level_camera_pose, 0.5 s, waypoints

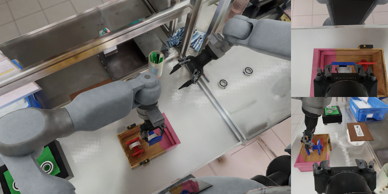R 124 765 411, -69 64 -33, -43 1 91, 76. L 39 864 191, 15 94 -32, -90 -1 -45, 62. Camera 988, 0 91 40, 100 0 0
R531691353431564467457501591076 L510716298515594468410499455062

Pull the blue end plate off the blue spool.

R531691353431564467457501590076 L510704307524595481404521484045
